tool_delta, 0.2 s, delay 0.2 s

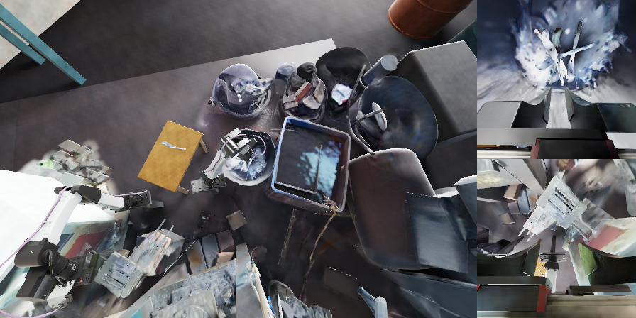R -599 889 -204, 11 88 -46, -97 0 -23, 87. L 47 1356 389, 11 97 20, 86 1 -52, 31. Camera 1477, 1 96 27, 100 -1 0

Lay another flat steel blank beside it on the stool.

R500500500 L493501544505504478500
